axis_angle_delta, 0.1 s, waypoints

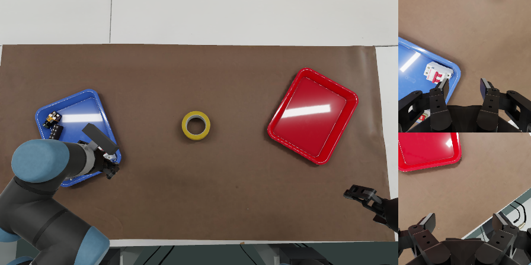R 328 -415 307, -2 0 -100, -65 -76 1, 85. L 449 281 209, 0 0 -100, -65 -76 0, 48. Camera 445 -2 876, 13 0 -99, -1 -100 0

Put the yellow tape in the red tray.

left position: -0.1 0.1 -0.3; rotation: -0.41 0.66 -0.63 0.3; gripper: 4.8
